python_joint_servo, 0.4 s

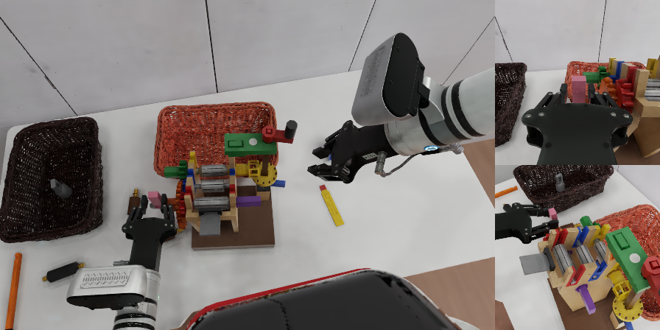R joints 45 77 -78 -118 -93 -106 186, 318 -120 339, 27 46 -85, 86 -51 0, 25. L joints 44 -122 129 110 164 -2 -163, 360 161 204, 96 -15 -24, -16 -99 1, 30. Camera 112 38 792, 44 -10 -89, -21 -98 0
right.servo_j([0.779, 1.337, -1.365, -2.062, -1.619, -1.843, 3.252])
right.gripper.move(0.025)
left.servo_j([0.772, -2.133, 2.247, 1.929, 2.859, -0.035, -2.853])
left.gripper.move(0.030)

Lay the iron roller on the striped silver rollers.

right.gripper.move(0.026)
left.servo_j([0.818, -2.089, 2.284, 1.959, 2.856, -0.078, -2.855])
